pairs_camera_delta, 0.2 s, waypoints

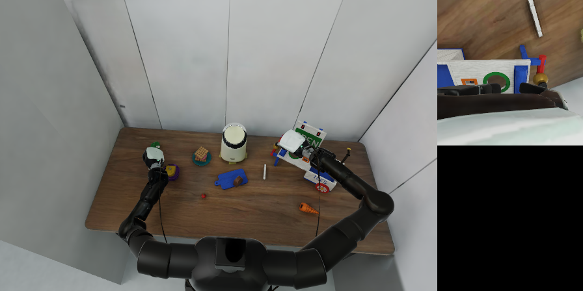R 323 20 1190, 14 37 92, -83 -46 31, 26, tips -42 132 169, -41 182 164, -32 123 100, -54 126 97, -74 129 93. L -341 108 1311, -41 51 76, -3 -83 55, 47, tips 12 120 181, 13 188 175, 16 127 110, 35 129 106, 53 131 102. Camera 1165, 0 -57 -82

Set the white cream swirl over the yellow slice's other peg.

R: position x=+0 y=+0 z=+0 rotation rx=+0.3 ry=+0.0 rz=+0.0 grip=+6 thumb thumb_x=+0 thumb_y=+1 thumb_z=+0 index index_x=+0 index_y=-1 index_z=+0 middle middle_x=+0 middle_y=+0 middle_z=+0 | L: position x=+0 y=+6 z=+2 rotation rx=-0.9 ry=-0.9 rz=+0.0 grip=-38 thumb thumb_x=-1 thumb_y=+6 thumb_z=-2 index index_x=+0 index_y=-7 index_z=-1
